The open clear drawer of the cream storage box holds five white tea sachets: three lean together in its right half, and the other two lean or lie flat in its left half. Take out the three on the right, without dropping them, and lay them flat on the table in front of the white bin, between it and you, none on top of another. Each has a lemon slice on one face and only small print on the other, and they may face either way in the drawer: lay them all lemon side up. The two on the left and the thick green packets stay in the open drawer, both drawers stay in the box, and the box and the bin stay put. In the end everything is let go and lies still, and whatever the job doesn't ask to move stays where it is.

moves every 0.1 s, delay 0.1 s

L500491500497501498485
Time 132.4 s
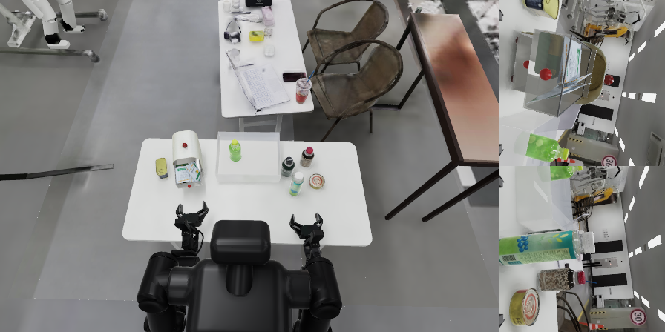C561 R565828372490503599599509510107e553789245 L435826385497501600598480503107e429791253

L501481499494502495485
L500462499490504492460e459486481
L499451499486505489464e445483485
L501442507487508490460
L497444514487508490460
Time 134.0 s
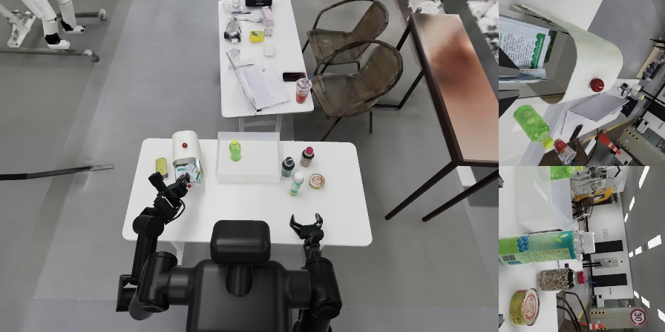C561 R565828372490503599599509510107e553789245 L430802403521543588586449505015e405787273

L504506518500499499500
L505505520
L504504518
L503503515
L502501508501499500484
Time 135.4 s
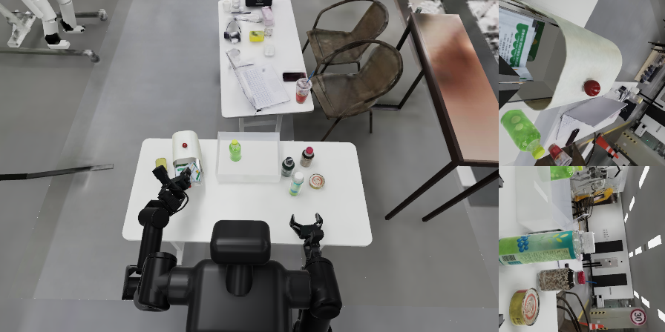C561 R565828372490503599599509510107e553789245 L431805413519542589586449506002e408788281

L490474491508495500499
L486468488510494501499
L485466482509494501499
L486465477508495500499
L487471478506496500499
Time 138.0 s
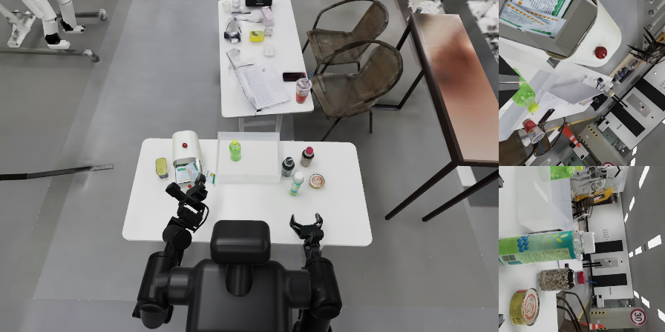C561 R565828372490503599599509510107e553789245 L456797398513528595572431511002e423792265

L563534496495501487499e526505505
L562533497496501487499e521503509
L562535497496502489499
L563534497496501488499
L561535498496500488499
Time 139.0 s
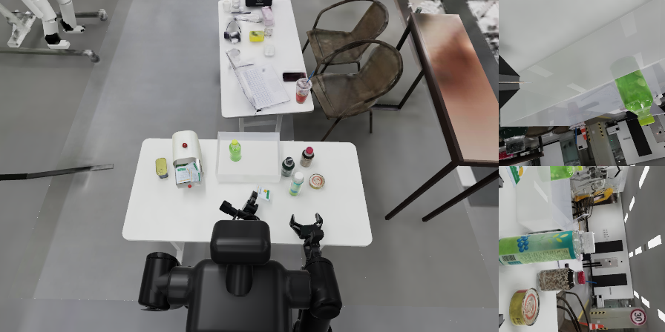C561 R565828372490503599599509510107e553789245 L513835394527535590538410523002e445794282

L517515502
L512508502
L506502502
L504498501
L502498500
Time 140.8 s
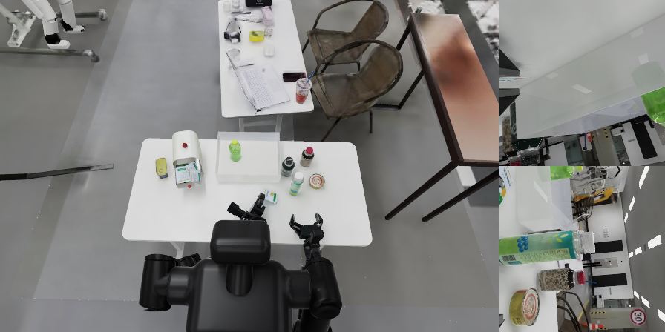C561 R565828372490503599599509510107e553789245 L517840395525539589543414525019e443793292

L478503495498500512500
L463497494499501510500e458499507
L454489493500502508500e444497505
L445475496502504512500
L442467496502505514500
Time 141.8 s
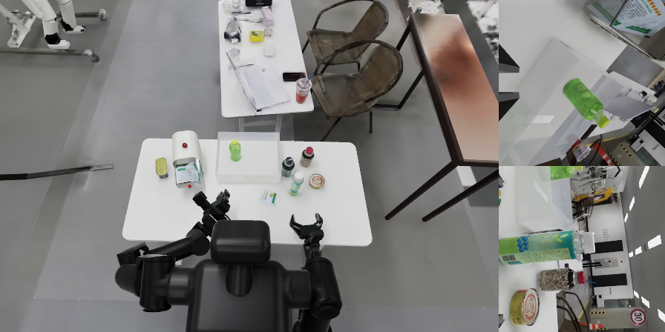C561 R565828372490503599599509510107e553789245 L470820391516547587579441517019e395777296

L434469501501504516500
L434475508502504516500
L434478515502504516500
L449487516501503512500
L464491515502502508500
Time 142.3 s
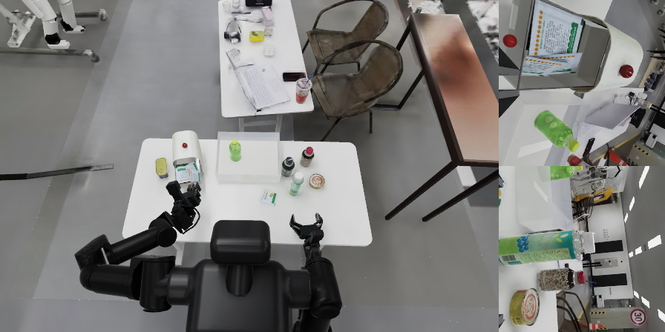C561 R565828372490503599599509510107e553789245 L437806396510548587593465508015e374754293

L482498508501501504500
L493499503
hold
hold
L500503507
L500505513
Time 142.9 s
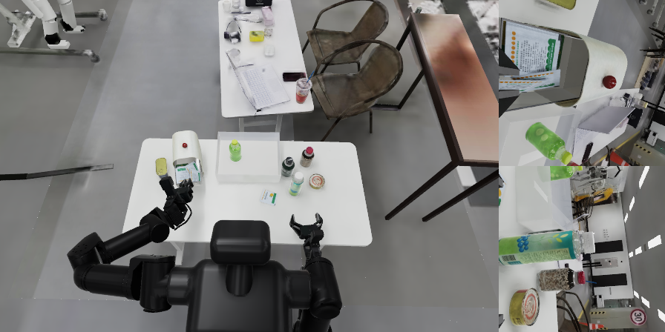C561 R565828372490503599599509510107e553789245 L432806399509547588595469507015e372751293

L501505517
L502506519500500499500
L502505517
L502504514
L505503508
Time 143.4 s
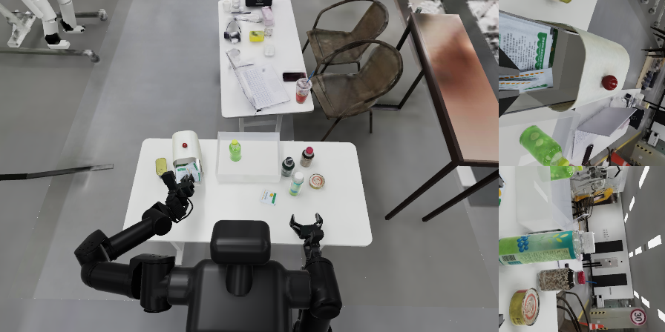C561 R565828372490503599599509510107e553789245 L433809407509548587595468507015e375755297

L508502503
L510502501
L510503501
L507502501500501500485
L503501500500501500485
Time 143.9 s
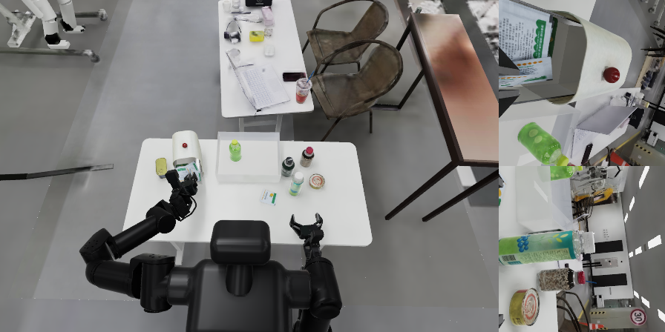C561 R565828372490503599599509510107e553789245 L436810408510547588594468507007e377757298

L501501500500500500493
hold
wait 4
L498492500502499500498
L495484501505498500498
L491473501509497501498
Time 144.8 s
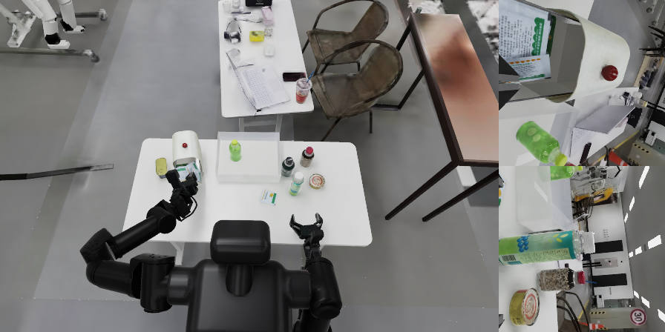C561 R565828372490503599599509510107e553789245 L436807408509544589594467507002e376757298

L489467500510495501498
L489463492509496500498
L490461485509497501498
L490467483507497501498
L493474484505498500498
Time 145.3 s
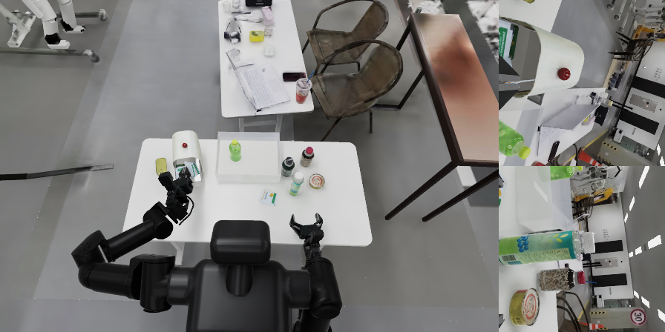C561 R565828372490503599599509510107e553789245 L431789404502529596594467508002e373752294

L495486491
L498496497
hold
L499498500
L499498500
L499498500
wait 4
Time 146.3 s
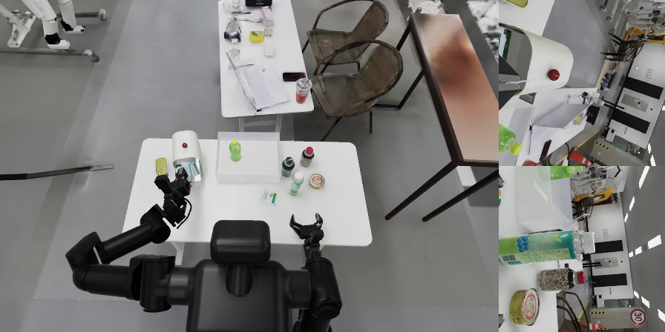C561 R565828372490503599599509510107e553789245 L430785402501527596594467508002e371750293

L509499497500502505498
L519499494501504510498
L537504487501507516498
L550510482501510522498
L556516481501511524498
L554520482501511524498
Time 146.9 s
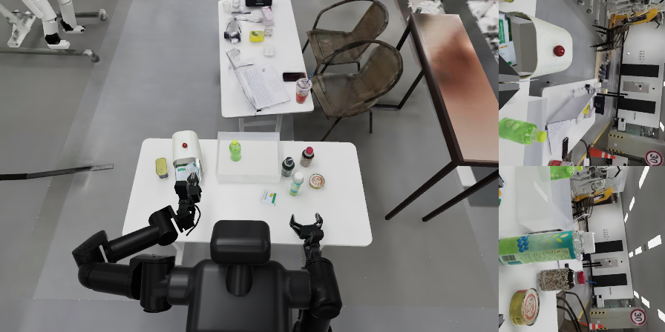C561 R565828372490503599599509510107e553789245 L447789395504524597600502496002e376755296

L553526484501512524498
L551529487501511524498
L550534491501511524498
L550535494501512525498e535528519
L547538497501511525498e538526520
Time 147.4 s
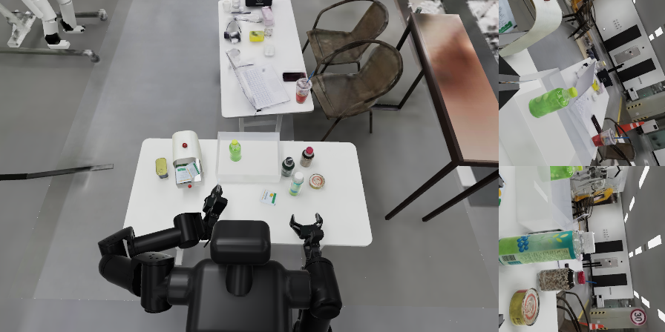C561 R565828372490503599599509510107e553789245 L469803389511525596587544479002e387766305

L546540499501511524498
L545541504501511525498
L544540507502511526498
L543540511502511525498
L541541513501511525498
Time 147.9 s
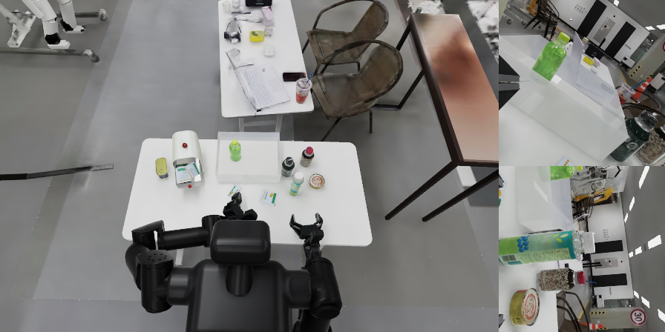C561 R565828372490503599599509510107e553789245 L493827390518529594548581466002e410776316

L531533510501508519498
L522526505502506511498
L512519501501503506498
L507514499500501504498
L505506499
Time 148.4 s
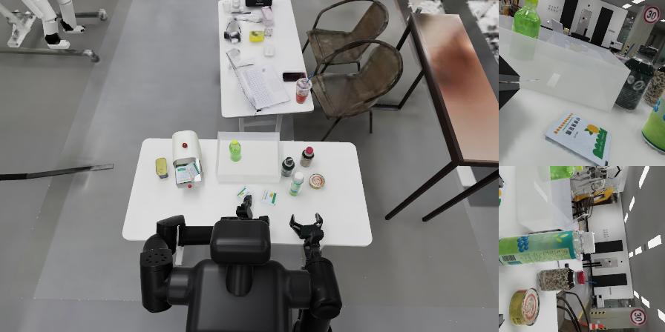C561 R565828372490503599599509510107e553789245 L502839393519530593528590465002e425777322

L503503498
hold
hold
hold
L500501499500501500514
L500501500500501500508
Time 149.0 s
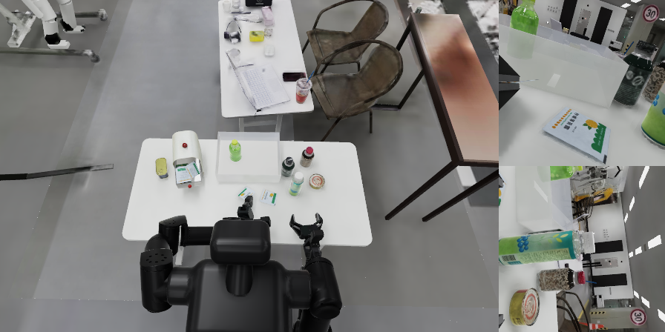C561 R565828372490503599599509510107e553789245 L503840392520531593527590465003e426778322

L499500501500500500505
hold
hold
hold
L500501499496500498513
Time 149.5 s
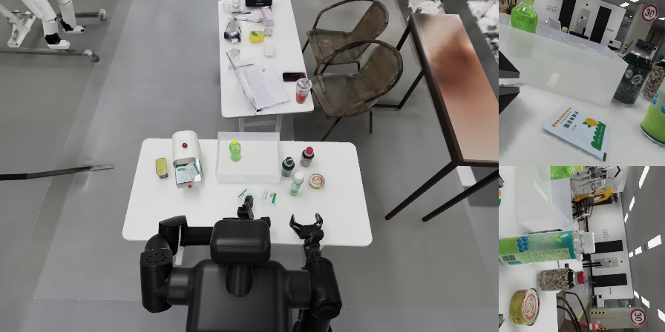C561 R565828372490503599599509510107e553789245 L503840392520531593527590465009e426778322

L500502498492500496513
L505501491491500495509
L509502482491500495500
L505498480493499493500
L497493482495497491500
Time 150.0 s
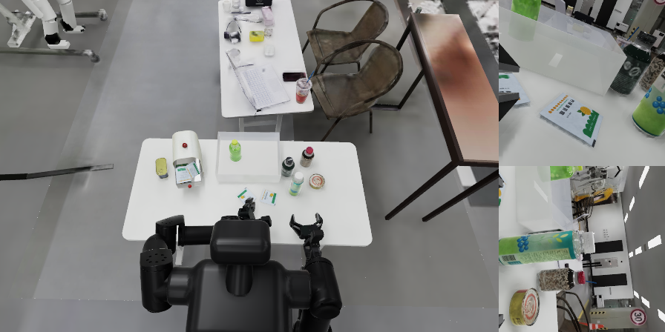C561 R565828372490503599599509510107e553789245 L505841388522542588533582453021e422777321

L478481497494493484500
L464471508493491477500
L453466517493489476500
L453468515493489476500
L453467515493489475500e456486473
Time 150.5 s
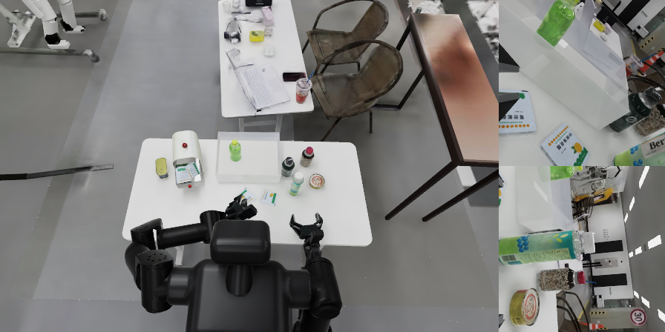C561 R565828372490503599599509510107e553789245 L489827390526544586569553451021e402773314

L453468514493490476500
L452468513493490476495
L453469513493490476495
L451470514493489477495
L451470513493489477500
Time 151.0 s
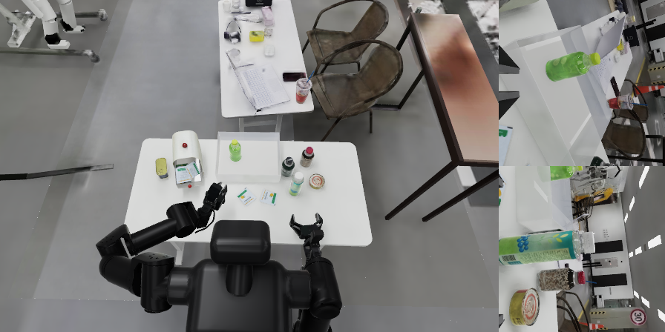C561 R565828372490503599599509510107e553789245 L467810397532544584592508461017e383762302

L450472513493490476500
L448475512493490476500
L444484513493489478500
L443490513493490478500e486481481
L444503513493490477500e491489484
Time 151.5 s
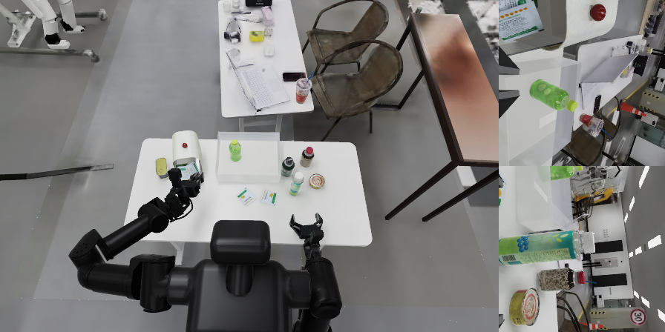C561 R565828372490503599599509510107e553789245 L442798405537541584589460480016e372751294

L445514513492489477500
L460518509493492484500
L472513508497494490500
L488508504498497495500
L497504501
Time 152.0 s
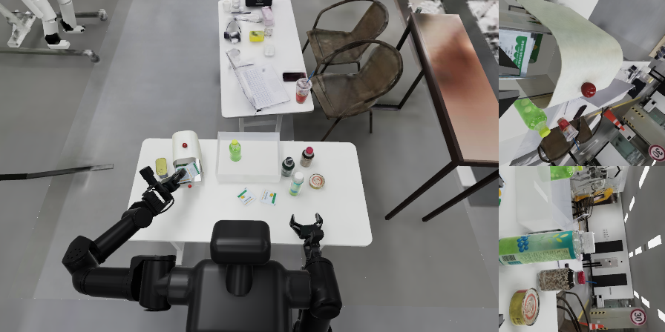C561 R565828372490503599599509510107e553789245 L424804410537539584577436496016e370749291

hold
hold
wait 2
L503502506
L505505513500499499500
L506505517
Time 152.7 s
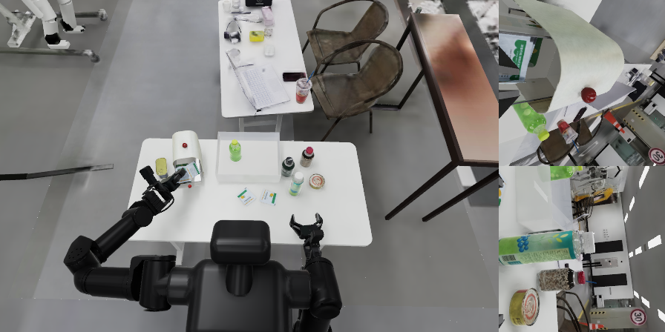C561 R565828372490503599599509510107e553789245 L425805411537539584577436496016e372751292

L507506517
L506504515
L505504513
L503502507501500500483
L502500502501500500483
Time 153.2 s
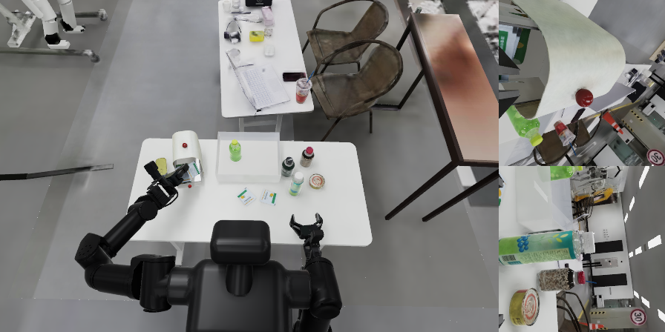C561 R565828372490503599599509510107e553789245 L427807419536538585576436496007e376757296

L501500500500500500492
hold
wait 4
L497494495
L492486491
L484476487
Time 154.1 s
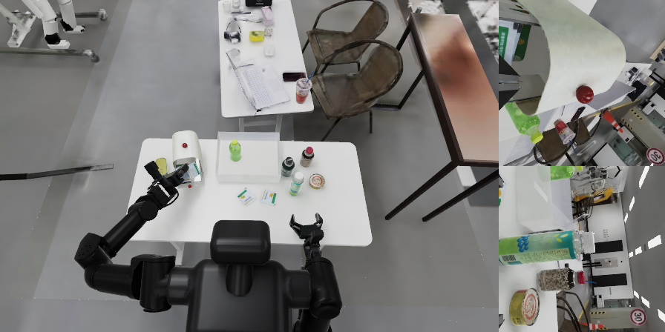C561 R565828372490503599599509510107e553789245 L427805417537538585576435496002e374753295

L480471484
L478467479
L478465476
L480470478
L483476481
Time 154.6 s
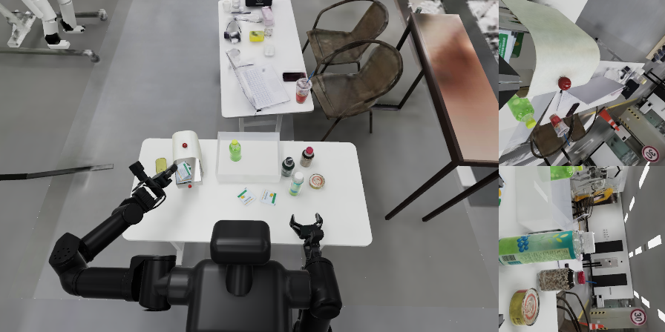C561 R565828372490503599599509510107e553789245 L417788407537538585575434496002e366736288

L491488489
L497497497
hold
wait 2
L506499495501501505498
L513498489502502510498
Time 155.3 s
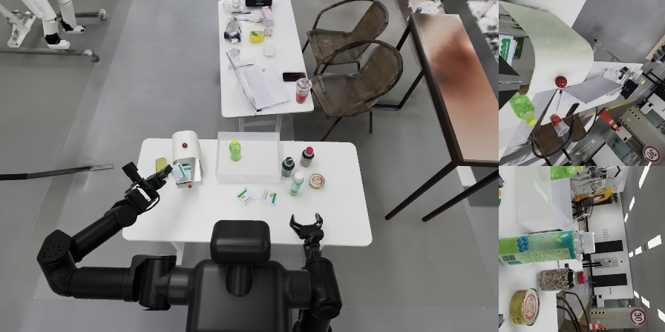C561 R565828372490503599599509510107e553789245 L416785404536539585578438496002e364726287

L527499479503504518498
L537500472504505524498
L544503470504506525498
L545507472505506525498
L547514477505507524498
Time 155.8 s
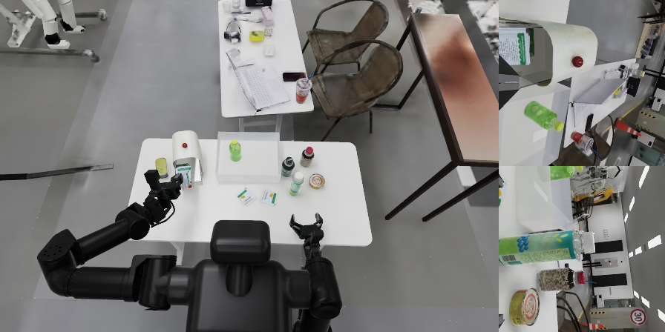C561 R565828372490503599599509510107e553789245 L432786391523544587597479485002e365731287

L547519482504507524498
L545524490504506524498
L545527495505506524498
L543531500505507524498
L540535503505507524498
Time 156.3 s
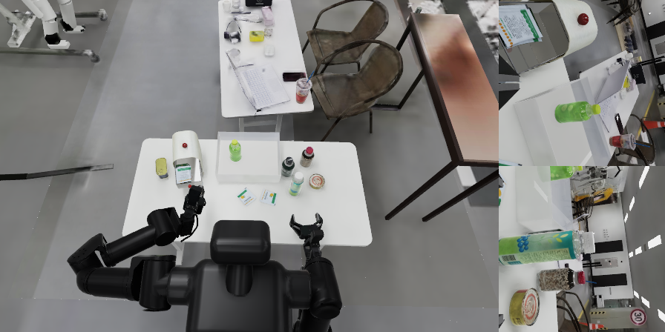C561 R565828372490503599599509510107e553789245 L453801385511545589592530474002e376757293

L537537505505506525498
L536540506504506525498
L535540508504506525498
L534541508504507526498e547527523
L533540509505507526498e548522521
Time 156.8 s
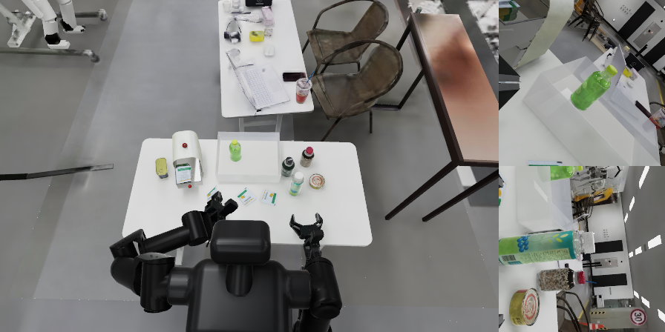C561 R565828372490503599599509510107e553789245 L468821389499537593563572471002e398775305

L531542508504506525498
L525536505503505519498
L519529503502503512498
L510520501501501507498
L507512500501501504498
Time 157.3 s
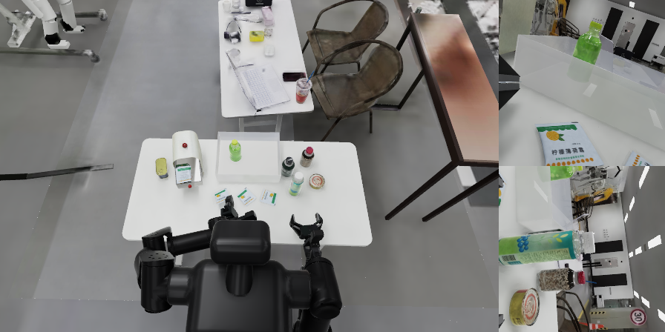C561 R565828372490503599599509510107e553789245 L479838391495532595537589472002e415782311

L503505500
L502502500
L501500501
L501499500
hold
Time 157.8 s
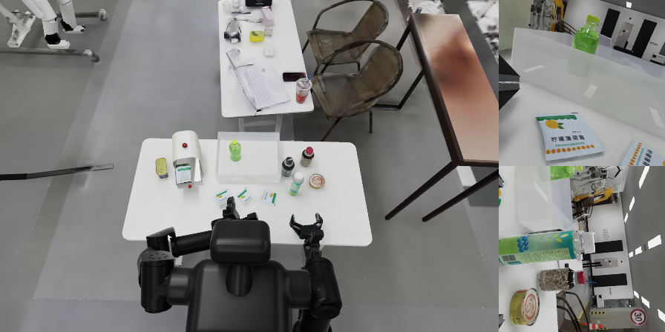C561 R565828372490503599599509510107e553789245 L480839391495531595535590473002e418783312

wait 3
L500500500500500500514
L499500500500500500508
L499500500500500500505
hold
hold
